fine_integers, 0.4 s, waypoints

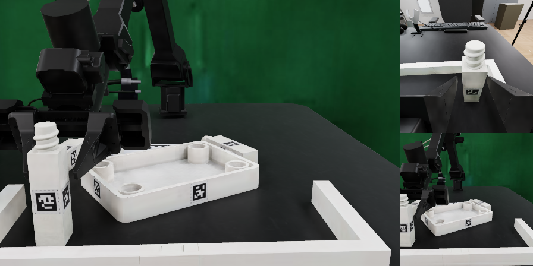R 564 -161 72, 90 -11 -43, -12 -99 -1, 46. Camera 1009 -67 230, -96 13 -26, 13 99 1
56428,-16143,7226,26004,-1670,16458,4612

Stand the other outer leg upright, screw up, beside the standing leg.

49913,-16069,8289,27625,-8525,15932,4602
